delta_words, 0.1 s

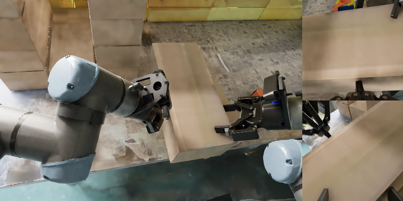R 257 494 256, -72 67 20, 46 23 86, 88. L 101 502 266, 62 75 23, 19 14 -97, 0. Camera 754, 11 85 52, 99 -13 0

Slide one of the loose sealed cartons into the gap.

R left 63 up 1 near 14 tipleft 1 L left 60 up 3 near 13 tipaway 1
